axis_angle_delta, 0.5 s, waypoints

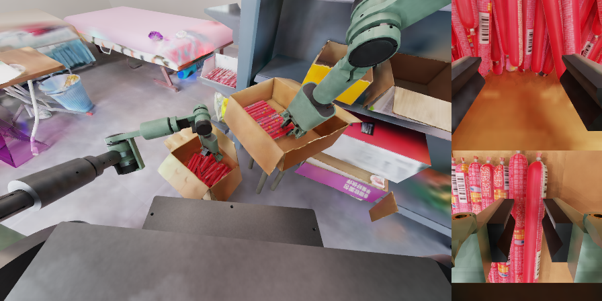R 523 -180 494, 44 1 -90, -75 -55 -37, 22. L 588 117 192, 9 -6 -99, 56 83 0, 58. Base. Head 5 52. Camera 108 5 876, 61 5 -79, 9 -100 0

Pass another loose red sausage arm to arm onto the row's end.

right position: 0.0 0.5 7.6; rotation: -0.43 0.89 -0.16 12.8; gripper: 6.5
left position: 0.3 -1.2 -5.7; rotation: 1.00 0.03 0.04 0.5; gripper: 2.7
base: 0.0 0.0 -0.2
head: -0.1 -0.1
